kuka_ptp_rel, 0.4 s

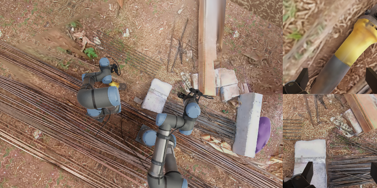R joints -73 -55 -111 -77 81 14, 377 -314 527, 48 -2 -88, 0 -100 2, 88. L joints -53 -92 -143 -43 88 78, 320 315 96, -10 -12 -99, -66 -73 16, 88. Camera 0 1 1686, 20 -2 -98, 45 -89 11

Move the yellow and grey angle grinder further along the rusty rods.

L: PTP_REL {A1 -7.79, A2 0.11, A3 -0.89, A4 0.31, A5 2.80, A6 18.08}
